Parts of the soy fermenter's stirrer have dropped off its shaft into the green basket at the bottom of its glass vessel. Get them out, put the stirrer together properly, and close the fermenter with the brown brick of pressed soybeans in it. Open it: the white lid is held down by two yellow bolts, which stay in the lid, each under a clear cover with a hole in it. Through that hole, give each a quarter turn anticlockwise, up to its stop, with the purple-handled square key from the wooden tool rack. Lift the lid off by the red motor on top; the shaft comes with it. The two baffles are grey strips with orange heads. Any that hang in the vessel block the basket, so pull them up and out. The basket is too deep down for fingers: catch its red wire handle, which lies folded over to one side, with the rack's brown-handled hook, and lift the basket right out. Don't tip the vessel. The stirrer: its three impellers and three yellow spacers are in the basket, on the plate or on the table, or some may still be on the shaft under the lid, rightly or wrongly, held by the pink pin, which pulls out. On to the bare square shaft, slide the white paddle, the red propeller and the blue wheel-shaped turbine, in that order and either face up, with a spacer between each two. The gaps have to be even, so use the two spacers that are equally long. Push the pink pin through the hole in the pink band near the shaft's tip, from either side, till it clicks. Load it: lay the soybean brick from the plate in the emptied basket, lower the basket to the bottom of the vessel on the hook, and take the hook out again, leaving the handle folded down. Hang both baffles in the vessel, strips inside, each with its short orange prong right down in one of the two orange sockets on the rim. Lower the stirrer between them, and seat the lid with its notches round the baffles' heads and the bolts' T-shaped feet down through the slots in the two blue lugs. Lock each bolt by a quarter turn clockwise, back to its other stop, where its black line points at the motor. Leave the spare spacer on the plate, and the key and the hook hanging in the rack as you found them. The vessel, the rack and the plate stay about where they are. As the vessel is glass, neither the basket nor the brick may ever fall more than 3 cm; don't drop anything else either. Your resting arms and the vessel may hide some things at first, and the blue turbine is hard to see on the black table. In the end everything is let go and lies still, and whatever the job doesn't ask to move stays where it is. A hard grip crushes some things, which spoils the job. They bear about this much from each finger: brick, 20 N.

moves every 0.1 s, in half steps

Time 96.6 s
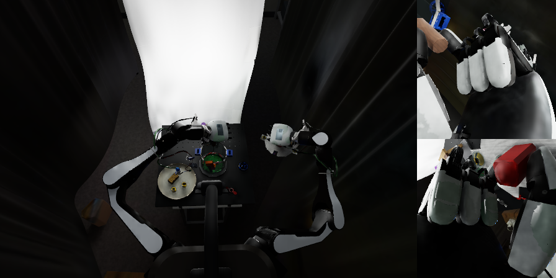C557 R589735399500600499589499454027 L509731398508598481596498526017

hold
hold
L500512503
L498528504
L495528515
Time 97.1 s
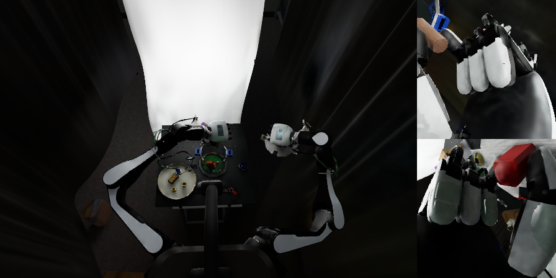C557 R589735399500600499589499454027 L510733399508598481597497525017

L490522528
L489518536
L489520536
L491526532
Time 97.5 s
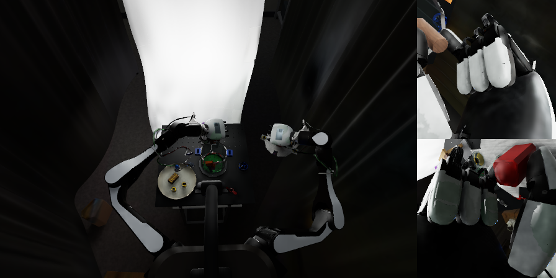C557 R589735399500600499589499454027 L507737405508598482596497526017

L495534525
L496536520
L497538515
L499534508
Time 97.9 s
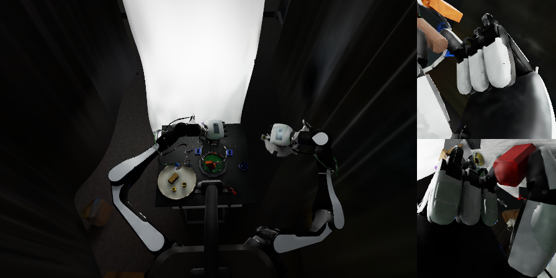C557 R589735399500600499589499454027 L506743408508598481597497526017

L500532503
L500528503
L498528504
L500518494
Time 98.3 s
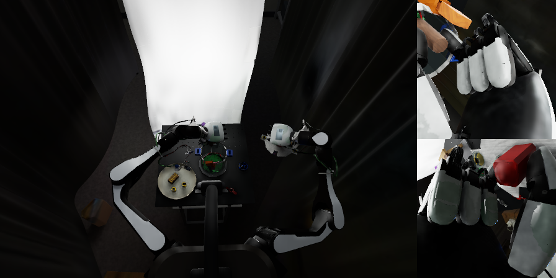C557 R589735399500600499589499454027 L506748408509598480596497526017

L503508482
L504500478
L507496475
L504480486
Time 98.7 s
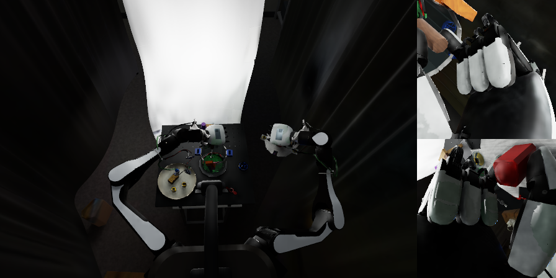C557 R589735399500600499589499454027 L508749404507598480597498526017

L500464494
L498452501
L500450503
L501470502
